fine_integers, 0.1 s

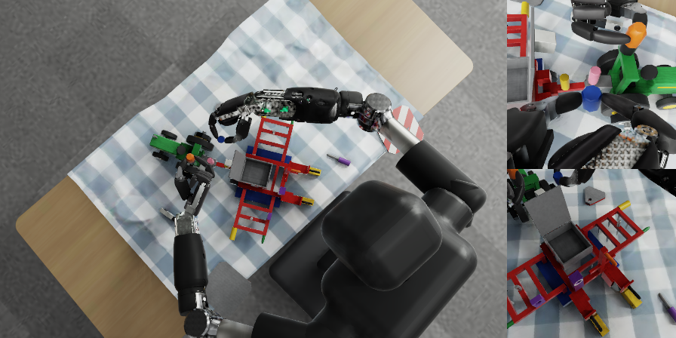R 481 47 144, -21 72 -67, 93 36 10, 18, tips 17 30 144, 0 74 138, -2 40 81, -17 39 79, -33 39 78. L 498 143 151, 89 -46 -2, -46 -89 0, 20, tips 5 30 145, 20 76 136, 14 40 79, 28 40 75, 44 41 72. Camera 292 112 1104, 7 -7 -99, -70 -72 0
48133,4716,14411,-13124,-20249,-7070,1766,1730,2963,14397,-13,7351,13803,-208,3986,8133,-1674,3894,7922,-3308,3935,7837,49820,14329,15121,19805,-4778,19389,2018,469,3032,14520,1982,7557,13558,1371,4038,7895,2799,3985,7519,4422,4050,7205

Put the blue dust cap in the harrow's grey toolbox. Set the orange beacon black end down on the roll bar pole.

48129,4711,14401,-13130,-20263,-7075,0,1729,2959,14398,-25,7428,13830,-207,3988,8127,-1674,3894,7922,-3307,3936,7834,49744,14401,14900,19914,-4794,19293,49,478,2984,14531,1985,7571,13563,1371,4038,7895,2799,3985,7519,4422,4050,7205
